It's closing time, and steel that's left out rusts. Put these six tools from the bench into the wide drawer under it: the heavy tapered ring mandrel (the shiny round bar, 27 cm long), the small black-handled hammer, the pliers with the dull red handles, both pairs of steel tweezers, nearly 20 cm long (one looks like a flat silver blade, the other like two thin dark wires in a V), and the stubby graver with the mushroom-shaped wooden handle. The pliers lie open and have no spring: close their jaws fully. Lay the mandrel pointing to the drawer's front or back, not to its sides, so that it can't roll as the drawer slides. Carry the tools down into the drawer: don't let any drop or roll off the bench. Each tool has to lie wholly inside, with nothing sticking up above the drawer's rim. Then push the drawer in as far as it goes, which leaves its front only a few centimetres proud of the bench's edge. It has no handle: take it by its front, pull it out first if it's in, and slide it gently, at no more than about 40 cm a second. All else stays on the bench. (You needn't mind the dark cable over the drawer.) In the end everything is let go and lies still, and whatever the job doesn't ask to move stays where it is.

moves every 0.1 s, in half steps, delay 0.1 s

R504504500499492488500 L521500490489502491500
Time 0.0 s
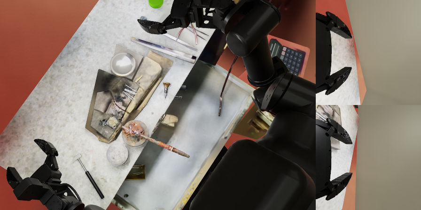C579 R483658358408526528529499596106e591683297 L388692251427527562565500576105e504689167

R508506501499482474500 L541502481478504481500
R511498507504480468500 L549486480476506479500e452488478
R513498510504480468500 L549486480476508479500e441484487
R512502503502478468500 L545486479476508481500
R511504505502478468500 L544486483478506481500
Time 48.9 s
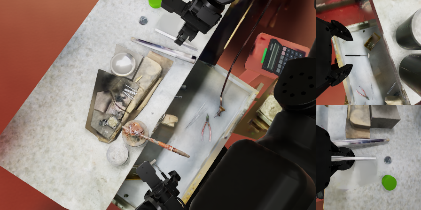C579 R519717359477597513549500587011e603618341 L502737220491599511577500564090e457653148

R500502498500500500490
R502484498
R504466498
R508448499
R511440495
R517442490
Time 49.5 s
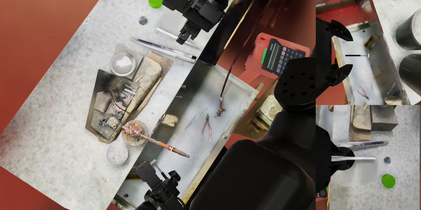C579 R521711357478597512549501587011e605616340 L502737220491599511577500564090e457653148

R519446490
R513468495
R502486502
R498496502
R498496502
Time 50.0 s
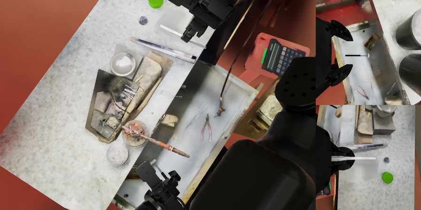C579 R524703355478597512549500587011e609610338 L502737220491599511577500564090e457653148

R498496502
R498496502
R498496504
R500496502
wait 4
R518498482500492500490
R539496464500484500490
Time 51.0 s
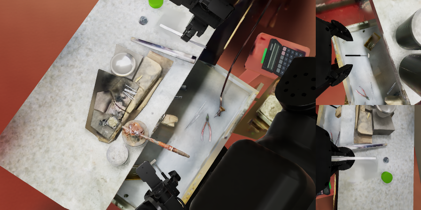C579 R524702355477597512548500588011e610609337 L502737220491599511577500564090e457653148

R556498452500482498490
R558498451500480498490
R557498448498480498490
R557498448498480498490
R555500448500478500490
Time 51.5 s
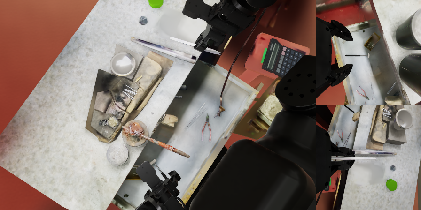C579 R536701344475597509532500595011e619598330 L502737220491599511577500564090e457653148

R555502446500478500490
R553508442498478500490
R551514442498476498490
R547522441498474498490
R542528439498472500490
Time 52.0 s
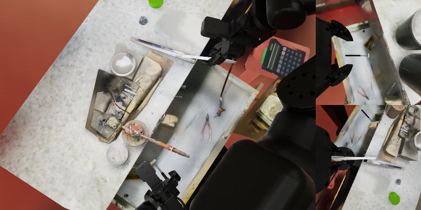C579 R549702332474596504511499599011e627590319 L502737220491599511577500564090e457653148

R536538438496470500490
R532546437496470498490
R521554442496470498490
R513560443494472497490
R502566450494474497490
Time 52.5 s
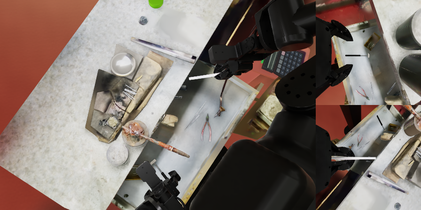C579 R554712320474596497484498599011e628590319 L502737220491599511577500564090e457653148

R497568457496474498490
R488568464498476498490
R486568470498478498490
R483568474498478498490
R483568478498480498490
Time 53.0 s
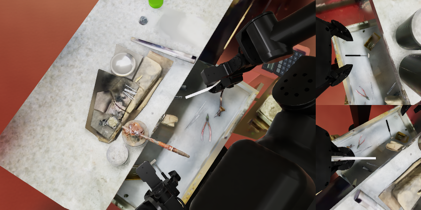C579 R551728312475596491462499593011e620603330 L502737220491599511577500564090e457653148

R481568477498480498490
R480568479498480498490
R481568477496480498490
R481568477498480498490
R480568479498480498490
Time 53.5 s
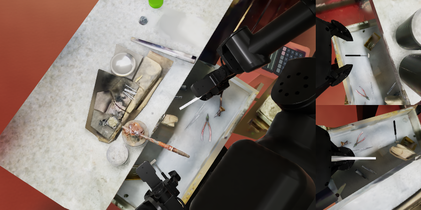C579 R544745308477596487446499584011e610620337 L502737220491599511577500564090e457653148

R481568477498480498490
R482570480498480498490
R487566478498480498490
R495544487498488498490
R501536490
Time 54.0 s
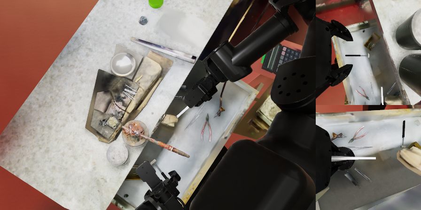C579 R538760304480596483433499574011e600634339 L502737220491599511577500564090e457653148

R501538494
R501538490
R503530492
R505520495
R504518497
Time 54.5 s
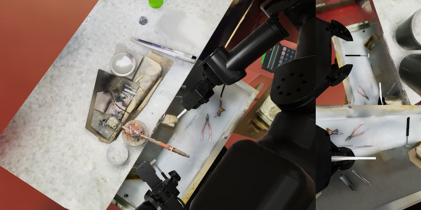C579 R537767303481597482432500573011e597640338 L502737220491599511577500564090e457653148

R504518497
R505518495
R507518495
R507518495
R507514495
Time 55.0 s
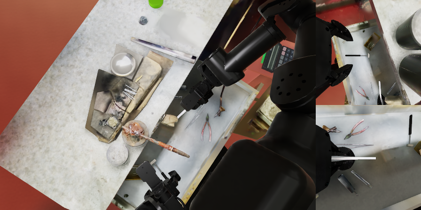C579 R537771303481596482432500573011e596642338 L502737220491599511577500564090e457653148

R505508495
R504504497
R504504497
R504504497
R504502497
hold
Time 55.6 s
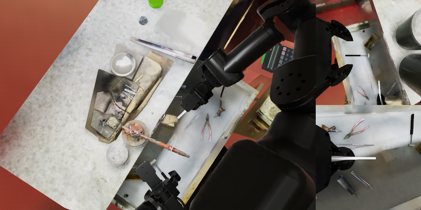C579 R537772303481597482432500573011e596643337 L502737220491599511577500564090e457653148

hold
hold
hold
R500500500500498500520
R500500500500498500520
R500500500500500500517
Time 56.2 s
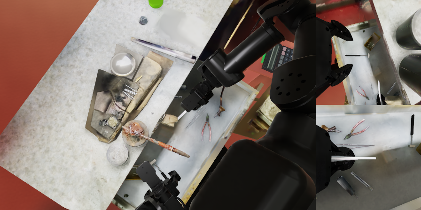C579 R538772303481597482431500573018e596643337 L502737220491599511577500564090e457653148

R498500500500500500508
hold
hold
hold
hold
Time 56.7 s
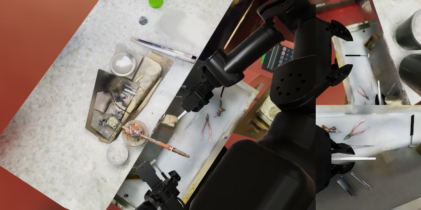C579 R538772303481597482431500573030e596642338 L502737220491599511577500564090e457653148

R500466502
R500432502
R499400506500514498500
R499386508498524496500
R496378514498528496500
R494378515498532496500
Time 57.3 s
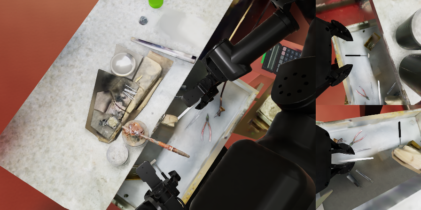C579 R540752303483597482441504580030e602631339 L502737220491599511577500564090e457653148

R494378519500534496500
R491378523500532496500
R482382534500534496500
R472388545502536496500
R461406560502534496500
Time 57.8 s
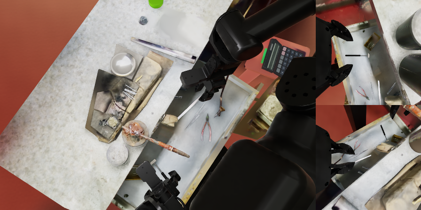C579 R540723306486598484469511594030e608616338 L502737220491599511577500564090e457653148

R453422569502534496500
R451442569500532496500
R452456563500528498500
R452468561500526496505
R453472559500526496505
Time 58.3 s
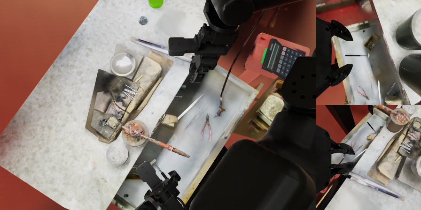C579 R530708320487598487497513599031e605615340 L502737220491599511577500564090e457653148

R451480558498524498505
R452484561498522498500
R452488561498522496500
R453490559498522496500
R469494537498512498500
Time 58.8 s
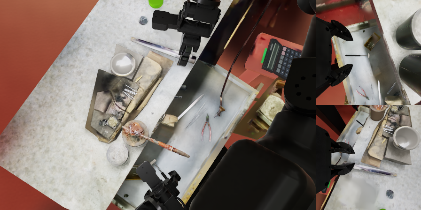C579 R519703334489599488518514597036e595621343 L502737220491599511577500564090e457653148

R476496531500510498500
R474496533500512498500
R472496533498514498500
R483498520498508498500
R488498519500506498505
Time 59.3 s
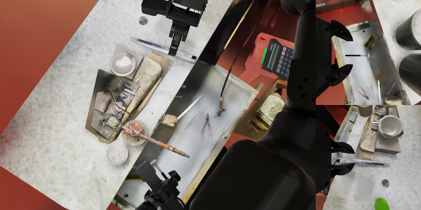C579 R512702342489599489528514595036e587623345 L502737220491599511577500564090e457653148

R488498517500506498505e485490504
R488498517500506500500e485488504
R488496517500506500500
R490498515
R491498511500504498500
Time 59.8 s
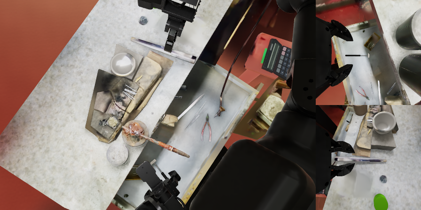C579 R510702346490599489533514593040e583622345 L502737220491599511577500564090e457653148

R491498511500504498500
R491498511498504500500
R497500508
hold
Re500490502
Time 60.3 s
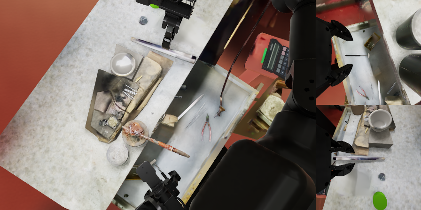C579 R508701348490599488535514592040e581622346 L502737220491599511577500564090e457653148

Re500490502
hold
hold
hold
hold
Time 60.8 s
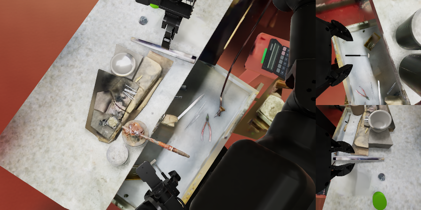C579 R508701348490599488535514593040e581621346 L502737220491599511577500564090e457653148

hold
hold
hold
R498522498
R496544498
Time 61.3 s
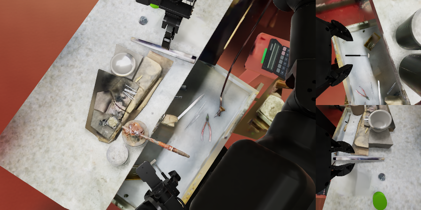C579 R508702348490599489535514592040e581622346 L502737220491599511577500564090e457653148

R497554492496500500500
R495550489
R497542492
R497536492
R495528491
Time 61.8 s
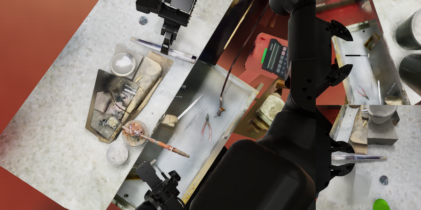C579 R507713348490599488536515592040e580625345 L502737220491599511577500564090e457653148

R497522492
R499512494500498500460e496492502
R498506496500498500460e498490502
R500500502500500500470
R500500500500500500473
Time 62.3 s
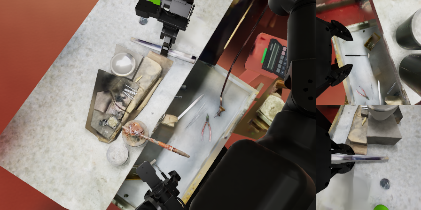C579 R506717347490599487535516592028e579625345 L502737220491599511577500564090e457653148

R500500500500500500473
R500500500500500500473
R500482498
R502464498
R505446495
R507438493
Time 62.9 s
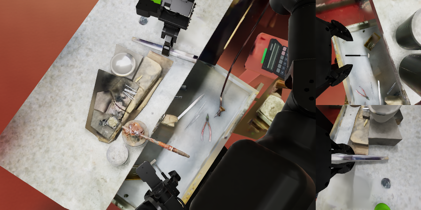C579 R508713346491599487535515592028e580624345 L502737220491599511577500564090e457653148

R514442486
R518446486
R509466491
R500484498
R494494499
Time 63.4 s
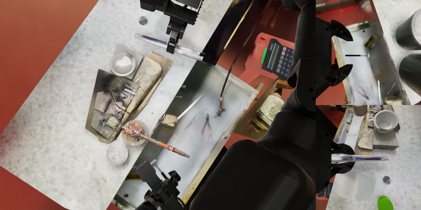C579 R512703344490599487535515592028e585620345 L502737220491599511577500564090e457653148

R494494499
R494494499
R494494499
R494494499
R496496500
R498498500
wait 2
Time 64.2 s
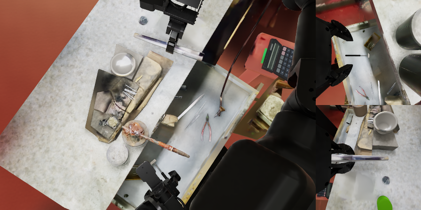C579 R511702344490599487535516592028e587620345 L502737220491599511577500564090e457653148

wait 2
R524502489
R547504477502504498490
R566506468
R569510466500502496490
R569510466500504496490
R569508466
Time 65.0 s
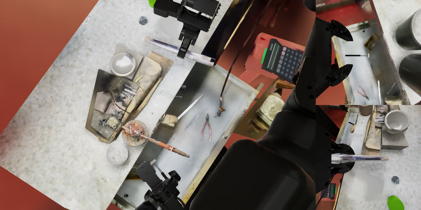C579 R523703338490599489538514592028e598617342 L502737220491599511577500564090e457653148

R571508464502504498490
R569510464
R569510464500502496490
R569510464500504496490
R569510466
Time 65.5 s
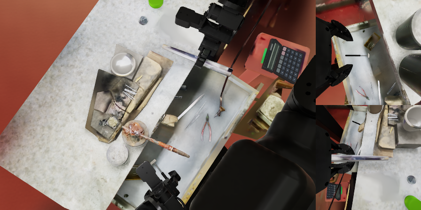C579 R538704330490599492541512590028e614612335 L502737220491599511577500564090e457653148

R571508464500504496490
R569510464502504496490
R567512464502504496490
R569514462500506496490
R569516462500506496490
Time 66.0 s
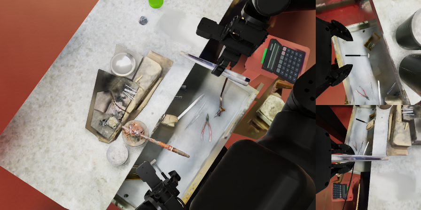C579 R554706323491599495544509589028e627607324 L502737220491599511577500564090e457653148

R569522464500506496490
R565524464500506498490
R560532467500506498490
R558538469500506498490
R545550475500506498490
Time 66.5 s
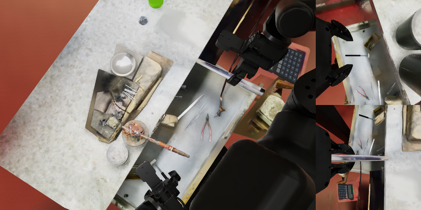C579 R569712317492600498549506587028e637603312 L502737220491599511577500564090e457653148

R535560480500506496490
R515568490e487514527
R502570496498504498490
R498572502498504498490
R500572502498504496490
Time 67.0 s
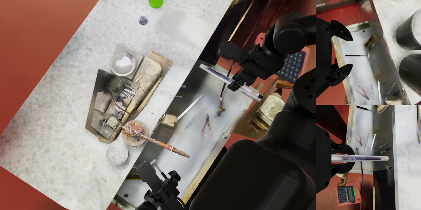C579 R573727316492600500553504585028e636607314 L502737220491599511577500564090e457653148

R496572503500504496490
R496570503
R498572502500502496490
R496572503500504496490
R494572503
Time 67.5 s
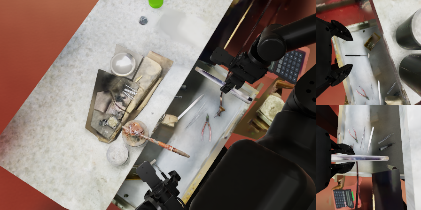C579 R570744319494600501556503583028e626615326 L502737220491599511577500564090e457653148

R496570503500502496490
R498570502502502496490
R502566498503502494490
R511546493
R513538494
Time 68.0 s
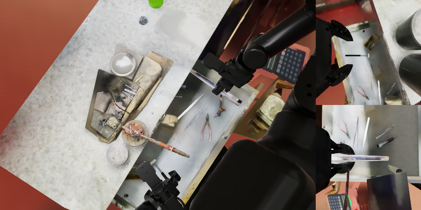C579 R566760321494600504559500581028e611623336 L502737220491599511577500564090e457653148

R511538495
R509536495
R513530494
R513520494
R513518494
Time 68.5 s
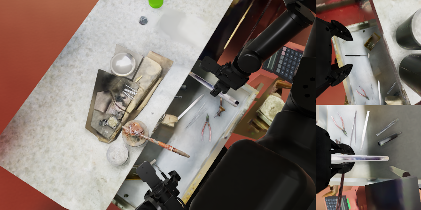C579 R566767321495600504559500581028e603627340 L502737220491599511577500564090e457653148

R511518493
R513518494
R513518494
R513518494
R513514494
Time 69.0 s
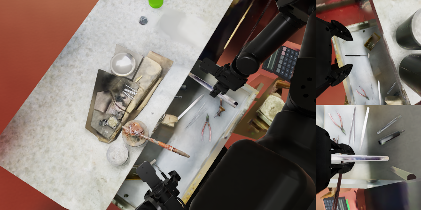C579 R566771321495600504559500581028e600629341 L502737220491599511577500564090e457653148

R513508494
R513504494
R511502495
R511502495
R509502495
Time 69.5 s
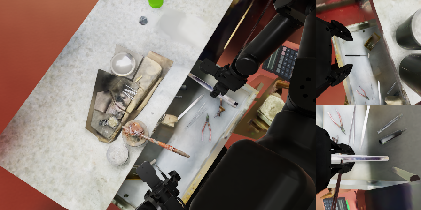C579 R566772321496600504558500581028e599630341 L502737220491599511577500564090e457653148

R504502497
hold
hold
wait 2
R502500500500500500515
R500500500500500500515
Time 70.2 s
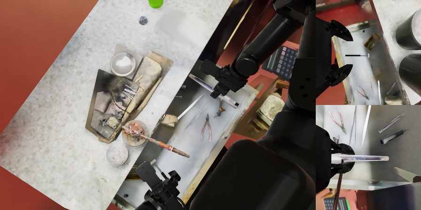C579 R567772320496600503558500581028e598630341 L502737220491599511577500564090e457653148

R500500500500500500514
R500500500500500500506
hold
hold
hold
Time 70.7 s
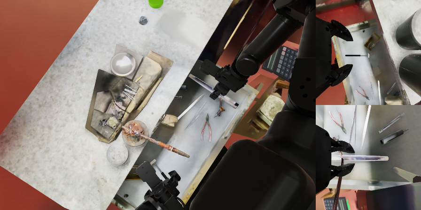C579 R567772320496600503558500581042e600629340 L502737220491599511577500564090e457653148

hold
R502468500
R502436500
R503424494500498504500
R504428484501494506500
R510454481503480506500
R506476483503468508500
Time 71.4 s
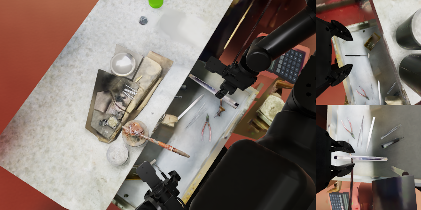C579 R570758318495600504553500585042e614622335 L502737220491599511577500564090e457653148

R510488481503464508500
R519492478503466506500
R523494473503466506500
R524496471503464506500
R530500467503464504500
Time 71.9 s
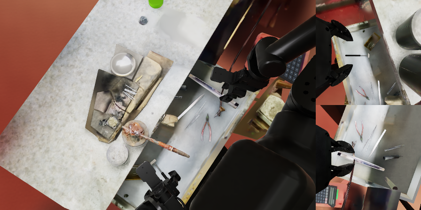C579 R572755314486599505523498597042e620618331 L502737220491599511577500564090e457653148

R530502467503464504500
R530502465502466504505
R528500465501466506505
R530500465501464506500
R532502466502464504500
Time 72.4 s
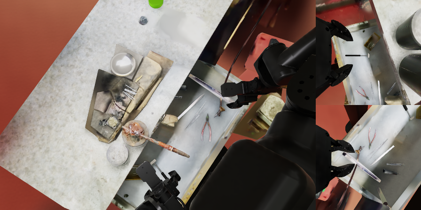C579 R578755307478597503490494599045e623616329 L502737220491599511577500564090e457653148

R532502468503466504500
R530502467503466506500
R530502465502464504500
R532502468502464504500
R528504469503464506500
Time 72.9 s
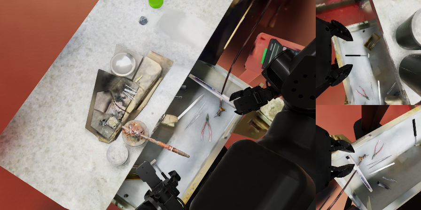C579 R583755300471596499458489590046e623615329 L502737220491599511577500564090e457653148

R530506469503464504500
R528508471503464504500
R525510475503464504500
R523514477502464504500
R521516478501464506500
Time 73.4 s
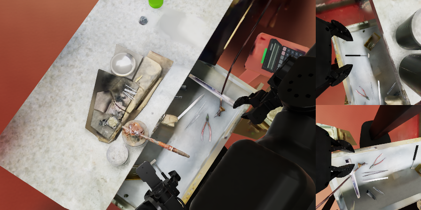C579 R588757294467594492432482571046e621617331 L502737220491599511577500564090e457653148

R520528482502480502500
R518536486
R512534485
R514528488
R511516491
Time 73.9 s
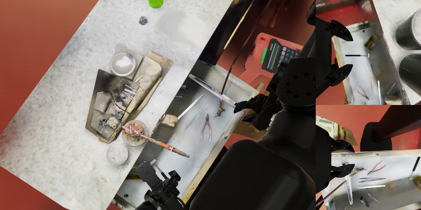C579 R591764291466594490425479563046e613625335 L502737220491599511577500564090e457653148

R507514495
R504514497
R502516496
R504516497
R502516498
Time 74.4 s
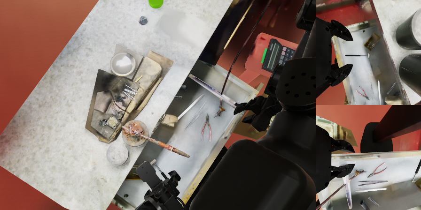C579 R592767290467594490425480562046e609630336 L502737220491599511577500564090e457653148

R500512498
R500506498
hold
hold
hold
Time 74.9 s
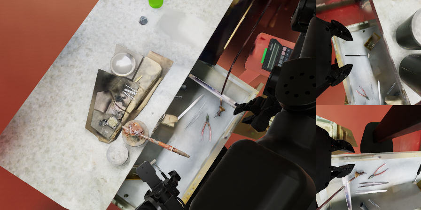C579 R592769290467594489424480562046e607632336 L502737220491599511577500564090e457653148

hold
R496502503
R491502507
R482502514
R473500521
R465498526
R456498529
R438498543
